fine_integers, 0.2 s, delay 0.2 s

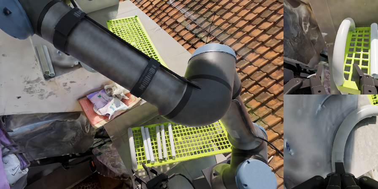R 630 128 519, 17 -5 -98, -29 -96 0, 0. L 189 48 144, 84 24 -48, 13 -96 -26, 49. Camera 98 57 911, 51 -18 -84, -35 -94 -1
62969,12763,51938,30715,-4504,2689,33,18944,4759,14434,-24820,207,-14014,4853

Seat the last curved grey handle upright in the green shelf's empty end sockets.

62989,12775,51836,30702,-4520,2681,4108,18943,4762,14432,-24818,216,-13999,4842
